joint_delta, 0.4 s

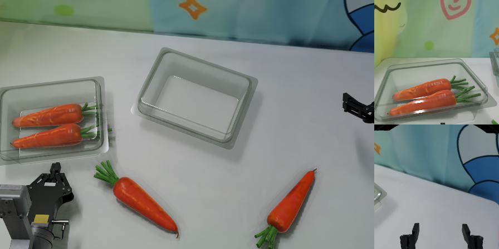R joints -5 14 24 -115 -12 53 51, 465 -313 144, 77 24 -59, 27 -96 -4, 70. L joints 43 8 -4 -112 -8 -2 -2, 351 269 39, 94 -1 -33, -1 -100 0, 0. Camera 107 10 836, 39 1 -92, 1 -100 0

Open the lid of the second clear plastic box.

L476520515487483534531500
